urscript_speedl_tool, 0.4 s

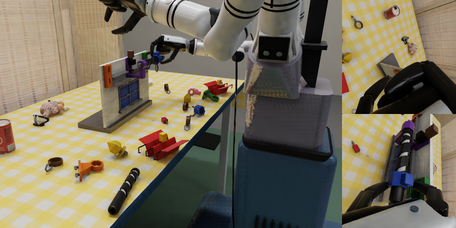R -50 201 1100, -55 62 -55, -81 -57 16, 34, tips -7 72 134, -6 128 141, -14 89 85, -32 88 81, -51 93 79. L -142 54 726, -56 73 39, -47 -66 59, 30, tips 13 70 134, 15 122 140, 20 86 84, 37 87 77, 55 94 73. Camera 391, 0 35 93, 100 0 0

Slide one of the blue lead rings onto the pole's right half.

speedl(in_tool([0.023, 0.004, 0.024, 0.00, 0.00, 0.00]), a=5) # right
rq_move(255) # right
set_thumb([0.000, 0.000, 0.000]) # right
set_index([0.000, 0.000, 0.000]) # right
set_middle([0.000, 0.000, 0.000]) # right
set_ring([0.000, 0.000, 0.000]) # right
set_little([0.000, 0.000, 0.000]) # right
speedl(in_tool([0.000, 0.000, 0.000, 0.00, 0.00, 0.00]), a=5) # left
rq_move(173) # left
set_thumb([0.000, 0.000, 0.000]) # left
set_index([0.000, 0.000, 0.000]) # left
set_middle([0.000, 0.000, 0.000]) # left
set_ring([0.000, 0.000, 0.000]) # left
set_little([0.000, 0.000, 0.000]) # left
